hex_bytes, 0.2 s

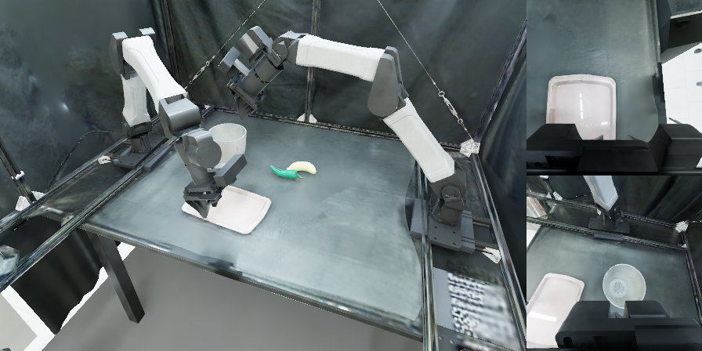R -60 406 837, -63 74 24, 23 -13 97, 0. L -142 542 591, 34 93 -13, -43 2 -90, 42. Camera 599, 0 60 80, 100 0 0

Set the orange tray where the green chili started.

79C81D7EC8177FB809CC17DF80B8757F98048046F7
